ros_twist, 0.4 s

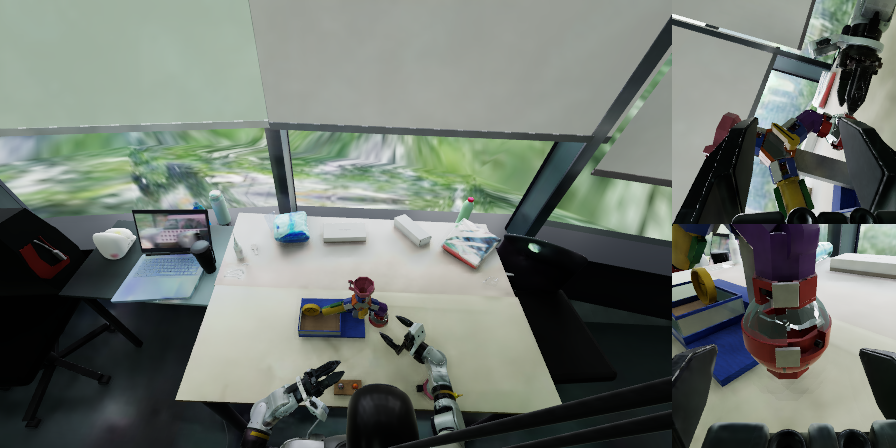R 392 -91 65, 66 75 -7, 74 -67 -6, 81. L 215 70 162, 50 -86 13, -14 -22 -96, 45. Camera -73 66 1016, 70 4 -71, 6 -100 0

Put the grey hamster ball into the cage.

right_twist: {linear: {x: 0.000, y: 0.002, z: 0.001}, angular: {x: 0.00, y: 0.00, z: -0.01}}
right_gripper: {position: 0.082}
left_twist: {linear: {x: 0.004, y: 0.013, z: -0.049}, angular: {x: 0.34, y: 0.63, z: -0.03}}
left_gripper: {position: 0.044}
